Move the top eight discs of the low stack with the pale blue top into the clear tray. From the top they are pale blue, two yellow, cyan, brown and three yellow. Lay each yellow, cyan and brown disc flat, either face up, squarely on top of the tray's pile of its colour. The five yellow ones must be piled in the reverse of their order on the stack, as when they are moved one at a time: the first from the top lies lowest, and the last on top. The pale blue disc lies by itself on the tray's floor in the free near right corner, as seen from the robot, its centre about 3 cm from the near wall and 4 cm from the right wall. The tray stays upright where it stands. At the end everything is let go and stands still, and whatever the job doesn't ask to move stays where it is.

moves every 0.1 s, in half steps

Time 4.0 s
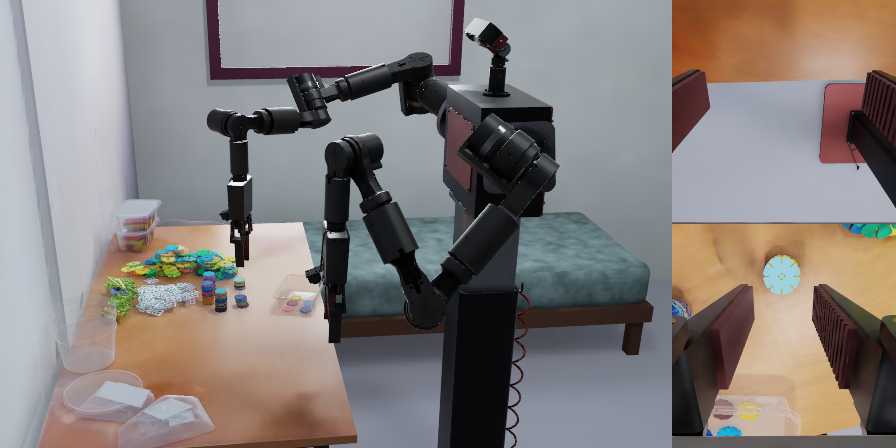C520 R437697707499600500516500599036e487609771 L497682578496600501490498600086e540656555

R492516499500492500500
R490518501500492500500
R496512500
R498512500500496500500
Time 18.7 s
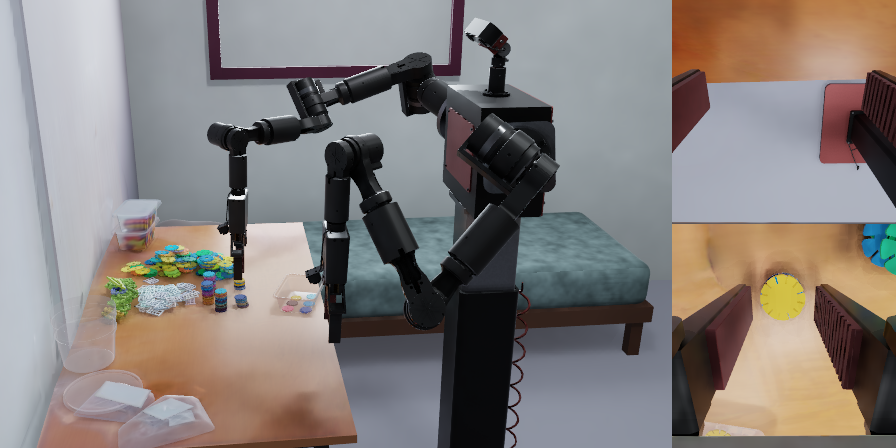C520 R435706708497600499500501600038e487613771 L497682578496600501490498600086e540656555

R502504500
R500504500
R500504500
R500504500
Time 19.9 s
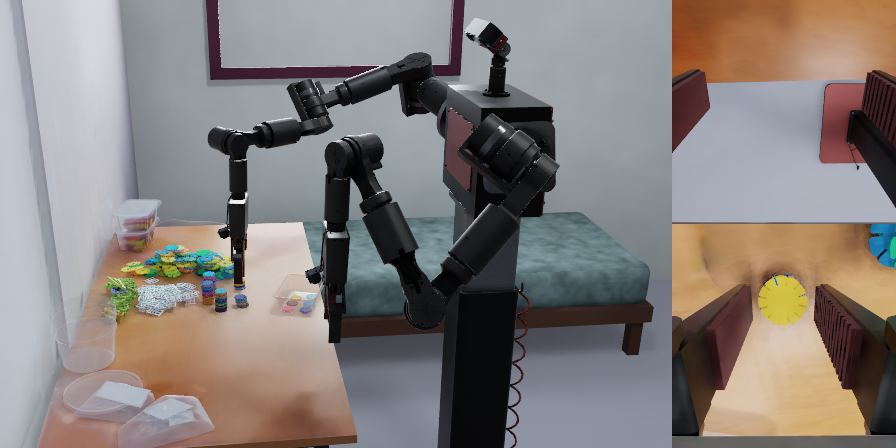C520 R435709708497600499500501600038e488614771 L497682578496600501490498600086e540656555

hold
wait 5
R500500500500500500495
R500500500500500500495
R500500500500500500495
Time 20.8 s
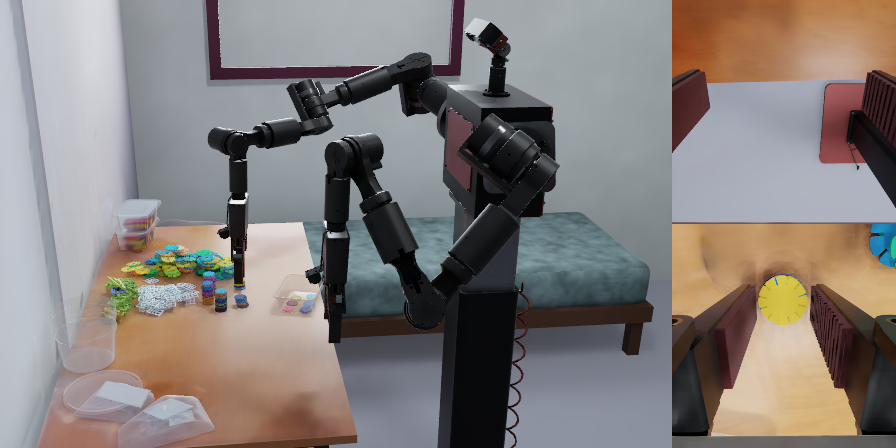C520 R435709708497600499500501600033e488614771 L497682578496600501490498600086e540656555

R500500500500500500495
R500500500500500500495
R500500500500500500495
R500500500500500500495
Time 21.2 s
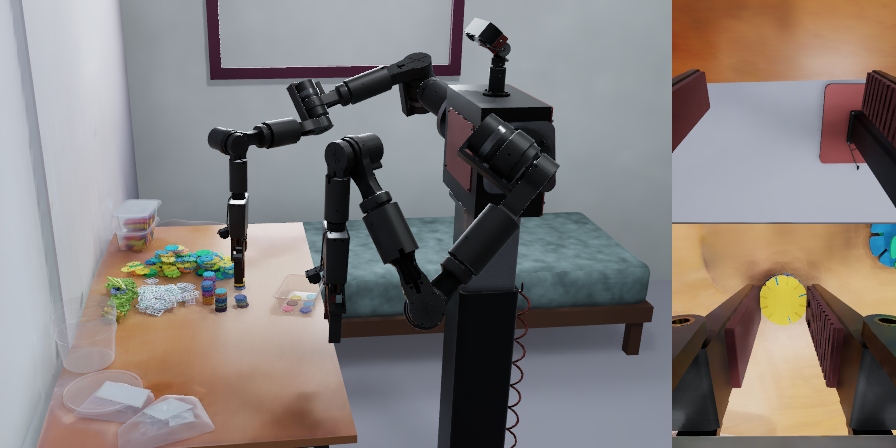C520 R435709708497600499500501600028e488614771 L497682578496600501490498600086e540656555

R500500500500500500495
R500500500500500500495
R500500500500500500509
hold
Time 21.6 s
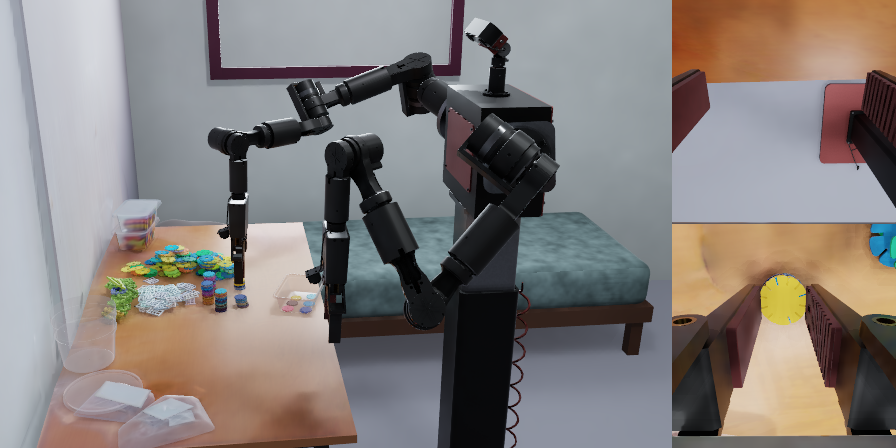C520 R435709708497600499500501600027e488614771 L497682578496600501490498600086e540656555

hold
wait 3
R500490500
R500482500
R502476500
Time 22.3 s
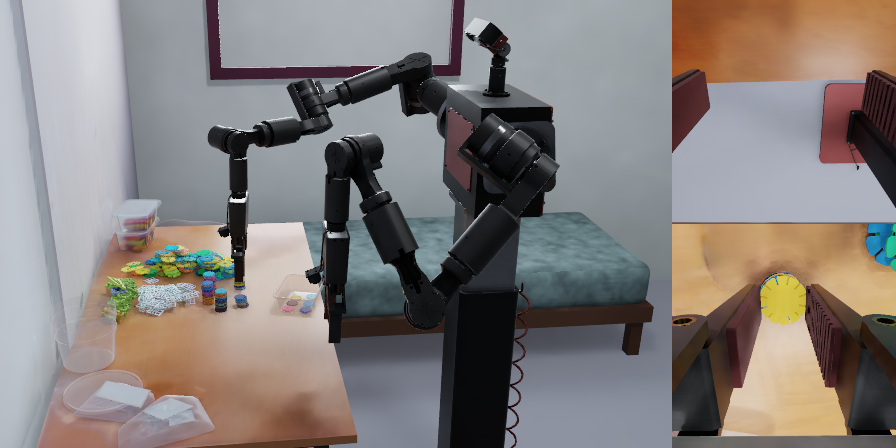C520 R435708708497600500499500600027e487613771 L497682578496600501490498600086e540656555

R502472498
R500476498
R504478498
R508474497
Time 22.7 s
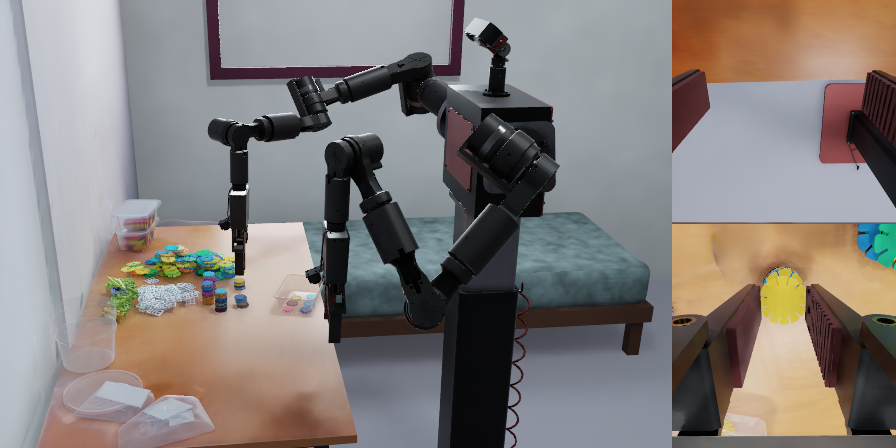C520 R436703708497600500499500600027e487612772 L497682578496600501490498600086e540656555

R506474497
R502486498
R500496498
hold
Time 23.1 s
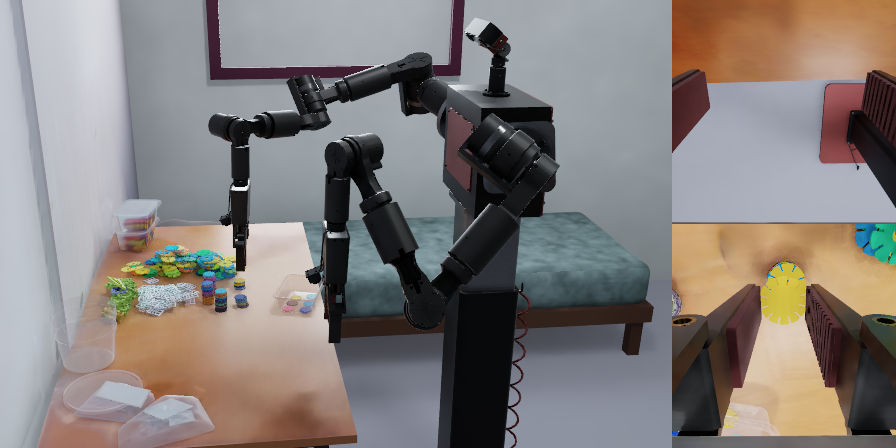C520 R437700707497600500499500600027e486611772 L497682578496600501490498600086e540656555

hold
R509500495e502502496
R534500479500504498500e505510492
R564500462502510498500e509518489
R591502451502512500500e513528487
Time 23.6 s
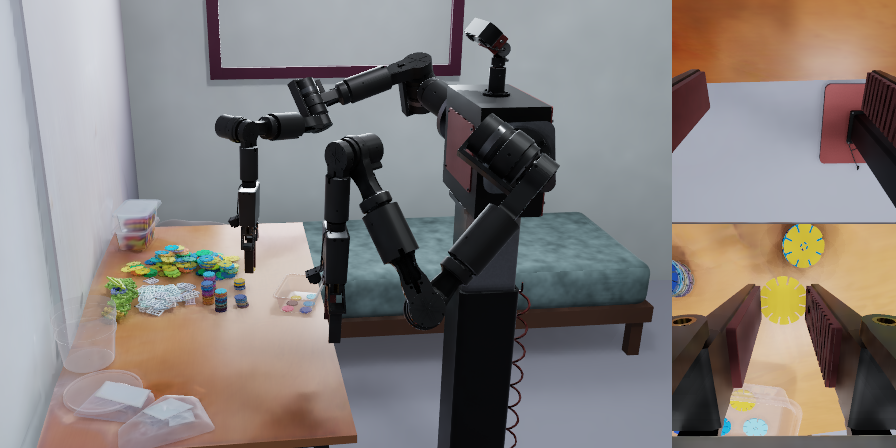C520 R443700703497600500505500600027e487613771 L497682578496600501490498600086e540656555

R608500446500510500500e515536489
R613500453500510500500e515536489
R602498462500510500500e515532489
R583496470498506500500e513526491
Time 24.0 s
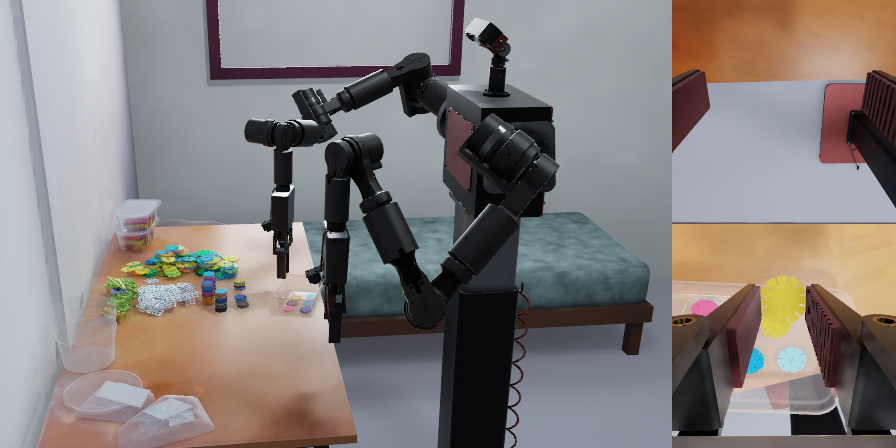C520 R467699693498600500515500599027e491620769 L497682578496600501490498600086e540656555

R554498483498504500500e508518497
R523500494e504506498
R504500498
hold
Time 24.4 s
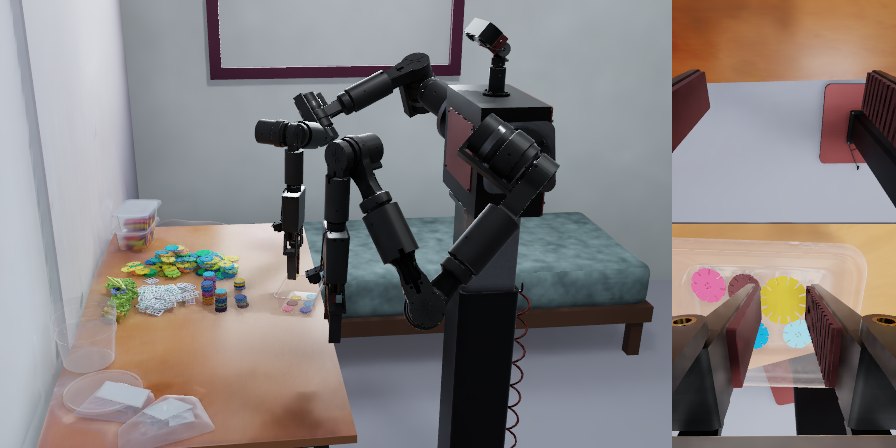C520 R472699691498600500516500599027e491622768 L497682578496600501490498600086e540656555

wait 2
R502510498
R506518497
R506518499
R504514498
